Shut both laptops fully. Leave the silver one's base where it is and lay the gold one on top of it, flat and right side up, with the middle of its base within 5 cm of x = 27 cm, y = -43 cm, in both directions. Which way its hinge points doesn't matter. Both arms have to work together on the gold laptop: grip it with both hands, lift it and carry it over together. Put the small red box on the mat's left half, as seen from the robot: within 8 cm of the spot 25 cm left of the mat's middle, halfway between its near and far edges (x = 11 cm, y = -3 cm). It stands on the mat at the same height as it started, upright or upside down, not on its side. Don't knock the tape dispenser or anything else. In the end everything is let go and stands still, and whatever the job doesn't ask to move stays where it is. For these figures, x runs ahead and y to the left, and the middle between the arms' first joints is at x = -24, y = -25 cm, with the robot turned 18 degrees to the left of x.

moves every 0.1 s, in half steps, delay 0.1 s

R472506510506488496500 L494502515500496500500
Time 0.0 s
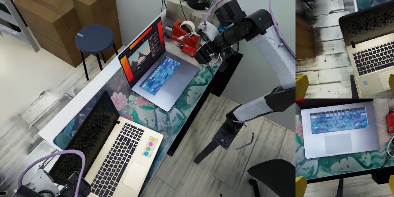C560 R555655392464586535569499573095 L437654259461587531566503575095

R444512521514476493500 L491506529499494497500
R443514524514474493500 L490506530499494497500
R433514533519470490500 L485504533501490498500
R429512536523468490500 L480496533502486501500
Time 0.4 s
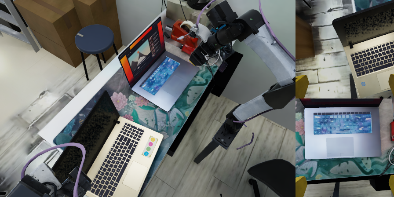C560 R548657394463587534561495579095 L437656262463588529566502575095

R436508530522470494500 L484490528503486503500
R430506534524468494500 L481490531503486503500
R427506537526466493500 L480494533501484503500
R435504532522470494500 L482492529501486503500
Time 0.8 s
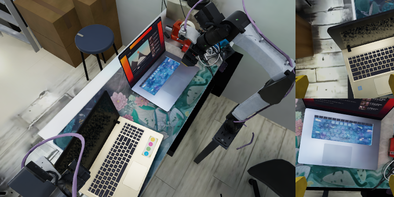C560 R538661398462586535546484588095 L435657268463589527562503578095

R428504534525468493500 L483494532502486501500
R422498538526466493500 L483494532502484501500
R431490533525470497500 L484492528503488503500
R426494535525466497500 L484496530502486501500
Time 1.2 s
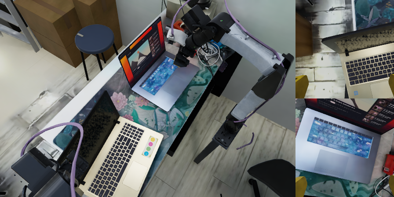C560 R527664402461585535530475592095 L433658274462589525559502581095

R423498536526464495500 L483498532502486501500
R432494531523468496500 L484494528502488501500
R423498532526466495500 L485498531500488500500
R420500533526464495500 L483496532500486500500
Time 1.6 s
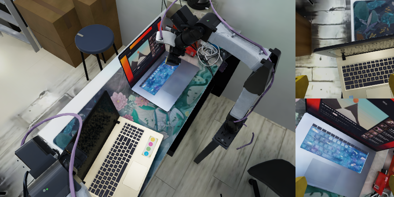C560 R519666406459584536516467593095 L431659279462589523556502583095

R431494528523468496500 L486496529499486502500
R425498530524466494500 L488500530500486500500
R421500531525462493500 L489502528498486499500
R431498528521468496500 L487498523500488500500
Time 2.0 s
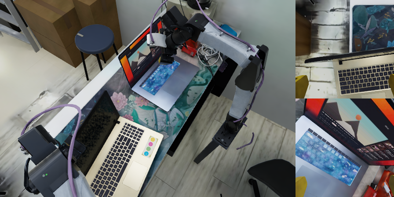C560 R508668410457582537497458591095 L429659285461589522552502585095

R426504529522466494500 L488500525498486499500
R422508527523464492500 L487502527497486497500
R430502524521468496500 L490500524496488499500
R428510525522466494500 L486508525496488499500
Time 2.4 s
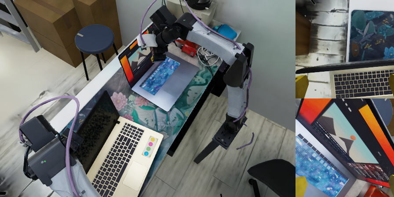C560 R498670415454581537483451586095 L427660291460589521549502587095

R428516529523464492500 L482514523496488499500
R432508529520468493500 L481510520496488499500
R436524535521468491500 L465520523498490499500
R442536537520466488500 L452530522497492501500
